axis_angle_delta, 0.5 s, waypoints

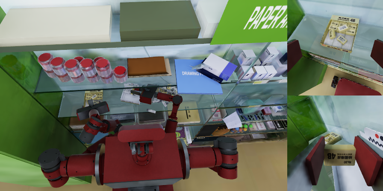R 473 27 115, 38 92 -11, 85 -39 -36, 35. L 346 278 163, 67 30 -68, 32 -94 -9, 92. Camera -160 4 1051, 53 -3 -85, -6 -100 0

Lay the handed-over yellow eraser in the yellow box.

right position: -2.6 11.4 3.6; rotation: 0.87 0.49 0.07 17.6; gripper: 2.9
left position: 0.0 0.0 0.0
